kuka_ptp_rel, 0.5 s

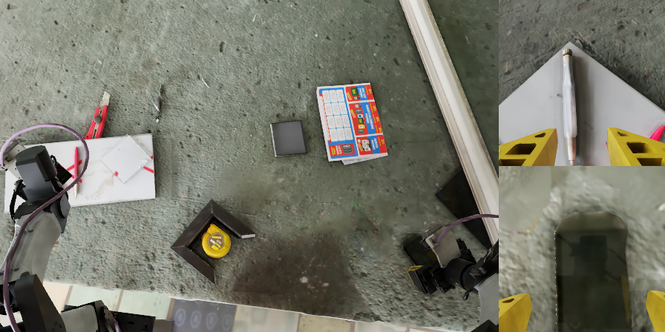R joints -37 87 43 -40 -26 -75, 239 -401 29, 33 29 -90, 64 -77 -1, 79. L joints 23 83 41 -3 -23 -24, 317 516 101, 46 61 -64, 82 -56 5, 34. Camera 59 -7 1053, 33 4 -94, 13 -99 0

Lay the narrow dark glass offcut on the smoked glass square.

R: PTP_REL {A1 0.81, A2 1.96, A3 -1.19, A4 3.38, A5 0.11, A6 0.87}
L: GRIP(35.7)
